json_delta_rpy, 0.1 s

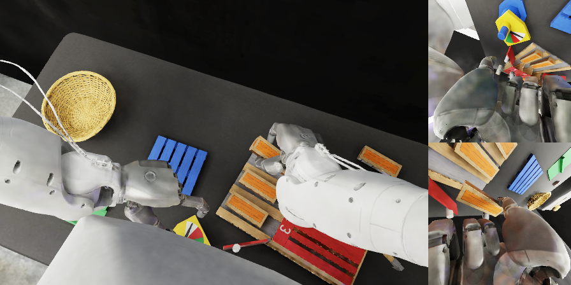R 477 -31 124, -1 32 -95, -97 21 8, 35, tips -45 -75 195, -44 -121 195, -21 -78 98, -2 -81 93, 17 -87 81. L 276 80 142, -23 -44 -87, 83 -55 6, 54, tips -51 68 198, -49 131 197, -19 78 100, 0 81 94, 19 84 83. Camera 197 -11 842, 34 12 -93, 34 -94 0

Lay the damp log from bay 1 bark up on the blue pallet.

{"right": {"position": {"x": -3.1, "y": 1.5, "z": 10.8}, "rotation": {"roll": 3.6, "pitch": -0.3, "yaw": -0.3}, "grip": 0.19}, "left": {"position": {"x": 7.5, "y": -1.6, "z": 5.6}, "rotation": {"roll": -2.8, "pitch": 2.3, "yaw": 1.6}, "grip": 0.59}}
